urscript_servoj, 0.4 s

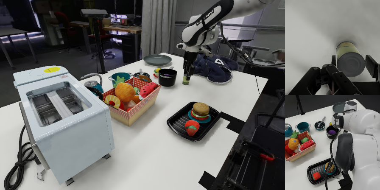R joints -39 46 10 -85 -8 131 -72, 618 -364 48, 1 1 -100, -71 70 0, 55. Camera 246 444 444, 58 -62 -53, -73 -68 0
servoj([-0.6761, 0.8015, 0.1758, -1.4852, -0.1400, 2.2840, -1.2610])
rq_move(95)

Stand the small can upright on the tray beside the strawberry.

servoj([-0.6700, 0.8186, 0.1715, -1.4549, -0.1477, 2.2687, -1.2519])
rq_move(244)
